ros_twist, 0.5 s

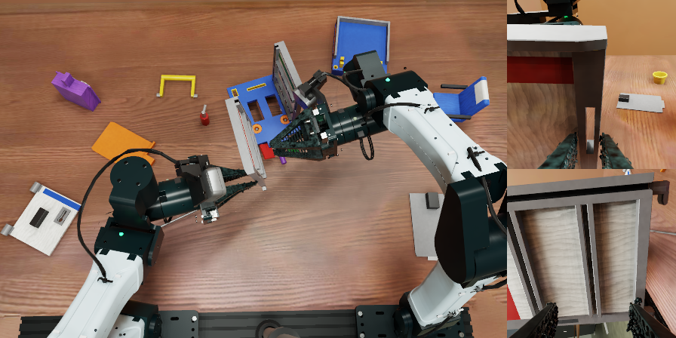R 290 -8 223, -23 95 -20, 8 -19 -98, 41. L 230 47 237, 25 -96 -8, -96 -24 -11, 12. Camera 18 46 899, 33 -1 -95, -3 -100 0

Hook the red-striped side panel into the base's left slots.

right_twist: {linear: {x: 0.003, y: -0.014, z: 0.002}, angular: {x: 0.00, y: -0.01, z: 0.01}}
right_gripper: {position: 0.041}
left_twist: {linear: {x: 0.000, y: 0.000, z: 0.001}, angular: {x: 0.00, y: 0.00, z: 0.00}}
left_gripper: {position: 0.000}
